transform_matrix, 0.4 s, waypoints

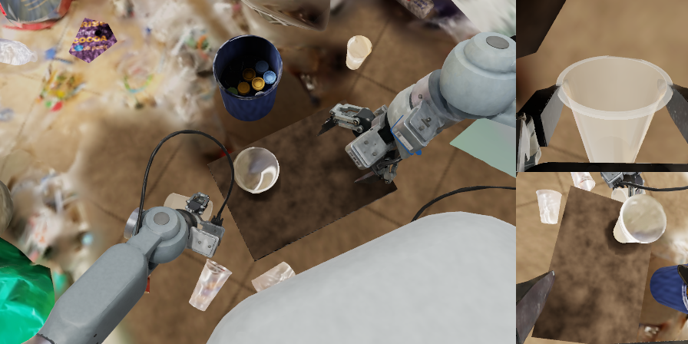R 274 -183 373, 11 48 -87, 92 29 27, 101. L 345 76 34, 20 -23 -95, -66 69 -31, 74. Camera 104 38 1207, 23 -10 -97, -41 -91 0
right matrix: -0.380 0.918 0.112 0.274 0.832 0.286 0.475 -0.183 0.404 0.274 -0.873 0.373; gripper: 0.101
left matrix: -0.724 -0.659 0.204 0.345 -0.690 0.687 -0.228 0.076 0.010 -0.306 -0.952 0.034; gripper: 0.074

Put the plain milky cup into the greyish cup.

right matrix: -0.382 0.917 0.113 0.274 0.832 0.288 0.474 -0.183 0.402 0.275 -0.873 0.372
left matrix: -0.666 -0.735 0.128 0.346 -0.724 0.595 -0.348 0.077 0.179 -0.325 -0.929 0.105; gripper: 0.072
